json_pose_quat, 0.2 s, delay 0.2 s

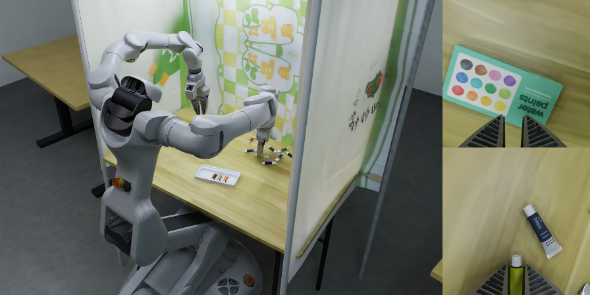R 636 -27 17, 9 13 -99, 91 39 14, 14. L 619 315 112, 15 0 -99, -33 94 -4, 19. Camera -808 -994 1235, 64 53 -56, 64 -77 0
{"right": {"position": [0.636, -0.027, 0.017], "rotation": [0.003, 0.547, 0.833, 0.081], "gripper": 0.014}, "left": {"position": [0.619, 0.315, 0.112], "rotation": [0.073, -0.170, 0.983, -0.010], "gripper": 0.019}}

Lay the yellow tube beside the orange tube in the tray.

{"right": {"position": [0.635, -0.030, 0.039], "rotation": [0.009, 0.540, 0.838, 0.078], "gripper": 0.013}, "left": {"rotation": [0.072, -0.170, 0.983, -0.010]}}
